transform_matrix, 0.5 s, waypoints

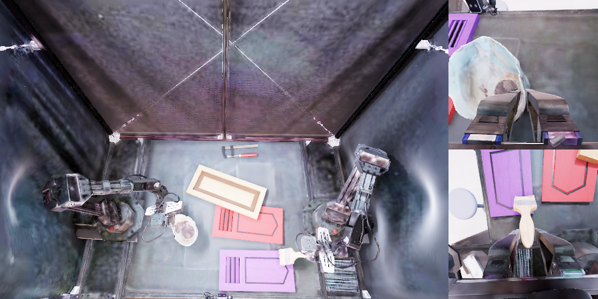R -148 -336 161, -8 38 -92, 99 -6 -11, 27. L -37 221 100, -60 -22 -77, -16 98 -15, 5. Camera -217 4 1241, 43 0 -90, 1 -100 1
right matrix: 0.098 0.992 -0.081 -0.148 0.923 -0.059 0.380 -0.336 0.372 -0.112 -0.921 0.161; gripper: 0.027
left matrix: -0.786 -0.159 -0.597 -0.037 -0.031 0.975 -0.219 0.221 0.617 -0.153 -0.772 0.100; gripper: 0.005

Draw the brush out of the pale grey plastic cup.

right matrix: -0.046 0.940 -0.339 -0.156 0.845 0.218 0.489 -0.278 0.533 -0.264 -0.804 0.140; gripper: 0.015
left gripper: 0.003
